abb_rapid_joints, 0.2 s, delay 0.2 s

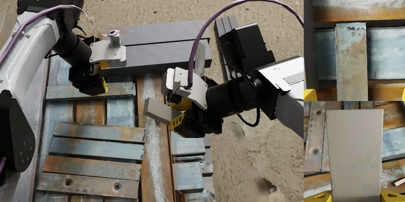R joints 21 100 82 -47 -41 -53, 333 -32 185, 5 73 -68, 100 -9 -2, 32. L joints -9 143 135 -76 25 76, 491 134 88, 4 -43 -90, -100 -7 -2, 65. Camera 48 9 735, 50 1 -86, 1 -100 0
T_ROB_R: MoveAbsJ [21.4,100.0,82.3,-47.3,-41.4,-53.3], vmax, fine, tool0;
T_ROB_R: g_MoveTo 31.9;
T_ROB_L: MoveAbsJ [-8.8,142.8,135.5,-75.8,25.2,76.0], vmax, fine, tool0;
T_ROB_L: g_MoveTo 65.2;

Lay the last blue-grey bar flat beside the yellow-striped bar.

T_ROB_R: g_MoveTo 0.0;
T_ROB_L: MoveAbsJ [-8.5,144.5,137.2,-74.5,24.2,74.1], vmax, fine, tool0;
T_ROB_L: g_MoveTo 66.2;
